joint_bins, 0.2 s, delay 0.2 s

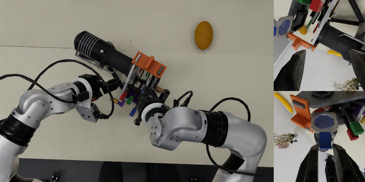R joints -107 -44 60 -15 -47 -74 67, 297 -2 233, 68 23 -69, -71 42 -56, 16. L joints -102 79 -80 -1 33 -46 -22, 333 95 211, 48 -51 -71, 25 86 -45, 59. Camera 144 13 840, 25 1 -97, 3 -100 0

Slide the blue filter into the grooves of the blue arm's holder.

133 129 127 128 120 126 125 0 128 128 128 128 128 128 128 186
